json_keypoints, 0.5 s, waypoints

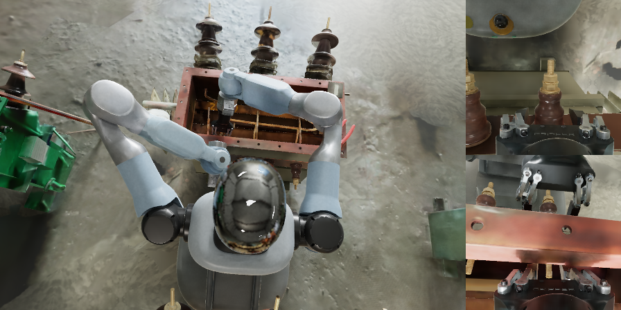R 349 107 577, -54 15 -83, 2 99 17, 33. L 269 111 563, 22 6 -97, 3 100 7, 63. Camera -42 33 1701, 30 1 -95, 7 -100 2
{"right": {"points": [414.0, 88.9, 676.3, 348.7, 81.0, 572.6, 349.7, 132.8, 581.4]}, "left": {"points": [242.5, 103.7, 679.9, 270.3, 152.1, 565.9, 268.0, 69.5, 560.4]}}

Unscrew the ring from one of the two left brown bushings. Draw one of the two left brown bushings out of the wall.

{"right": {"points": [411.5, 88.1, 674.2, 345.9, 82.6, 571.0, 346.9, 129.6, 578.9]}, "left": {"points": [242.9, 104.0, 677.9, 270.4, 150.2, 563.7, 268.4, 71.9, 558.5]}}
